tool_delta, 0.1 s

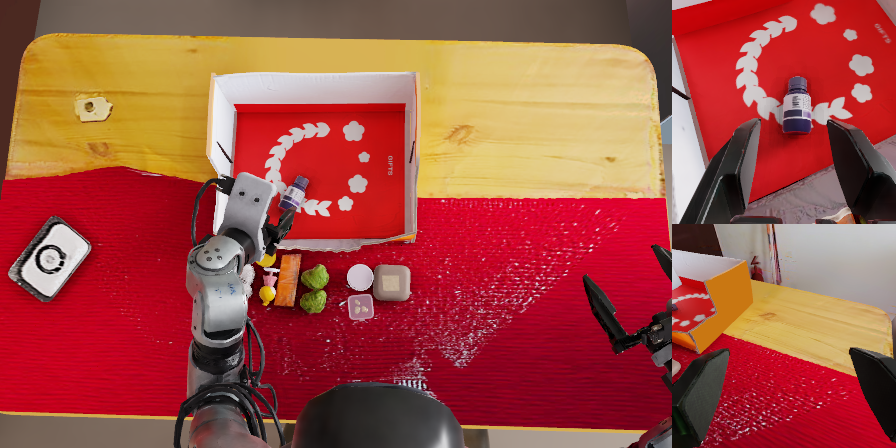R 286 665 73, -38 30 88, 92 5 38, 82. L -135 775 179, 32 70 64, 90 -3 -43, 45. Camera 842, -6 98 19, 100 6 0

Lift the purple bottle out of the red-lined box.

L504505509500502502500
